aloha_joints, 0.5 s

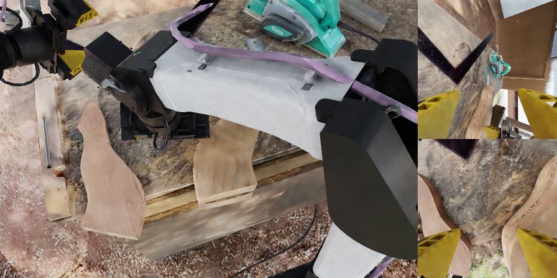R joints 35 103 78 -54 15 48, 329 -52 102, 31 -10 -95, -27 -96 2, 94. L joints -7 121 93 -8 50 -51, 529 44 177, 43 -82 -38, 2 -42 91, 93. Camera 29 -23 595, 45 -17 -87, -32 -95 1
[-0.116, 2.109, 1.626, -0.145, 0.870, -0.885, 0.99, 0.608, 1.792, 1.366, -0.945, 0.261, 0.846, 0.99]

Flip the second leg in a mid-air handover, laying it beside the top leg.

[-0.084, 2.221, 1.448, 0.497, 1.106, -1.262, 1.00, 0.456, 1.647, 1.294, -1.036, 0.293, 0.980, 1.00]
